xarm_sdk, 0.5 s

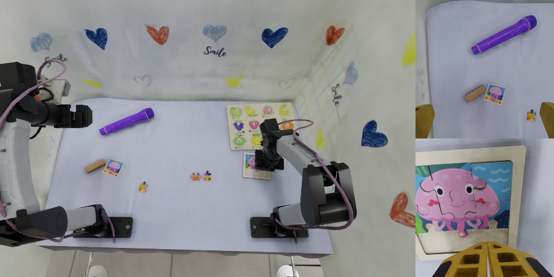R 215 -277 34, 0 0 -100, -13 -99 0, 0. L 268 352 308, 47 0 -89, 1 -100 1, 94. Camera -114 -46 907, 46 -1 -89, 0 -100 1
right.set_servo_cartesian([214.7, -277.3, 34.2, 180.0, 0.1, -7.2])
right.set_gripper_position(0)
left.set_servo_cartesian([267.7, 352.1, 307.9, 179.4, -27.7, 0.8])
left.set_gripper_position(850)

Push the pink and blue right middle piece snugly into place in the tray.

right.set_servo_cartesian([210.8, -276.8, 28.5, 180.0, 0.4, -7.5])
left.set_servo_cartesian([267.6, 352.2, 307.8, 179.4, -27.7, 0.8])
